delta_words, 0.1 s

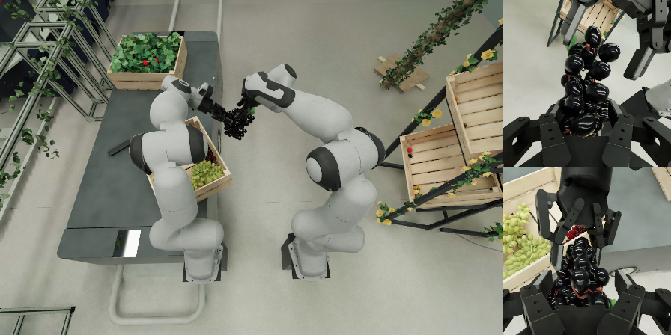R -63 876 757, -64 76 7, 10 0 99, 71. L -110 925 750, 83 52 -21, 6 -45 -89, 51. Camera 1204, 0 89 46, 100 0 0

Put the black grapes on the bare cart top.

R right 4 up 2 away 1 tipaway 0 open 14 L left 1 near 2 tipaway 0 close 40
